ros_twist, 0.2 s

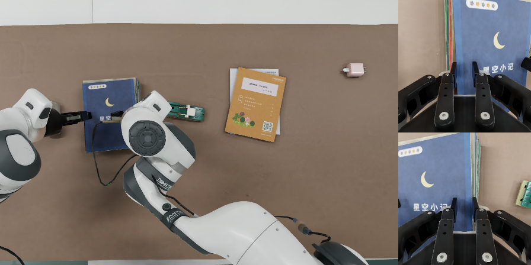R 606 214 72, 32 32 -89, 6 -95 -31, 26. L 596 362 80, 26 -34 -90, 6 -93 36, 26. Camera 455 11 861, 11 0 -99, -1 -100 0

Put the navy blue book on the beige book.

right_twist: {linear: {x: 0.002, y: 0.005, z: 0.016}, angular: {x: 0.00, y: 0.00, z: 0.00}}
right_gripper: {position: 0.026}
left_twist: {linear: {x: 0.009, y: 0.001, z: 0.024}, angular: {x: -0.01, y: -0.01, z: 0.00}}
left_gripper: {position: 0.026}
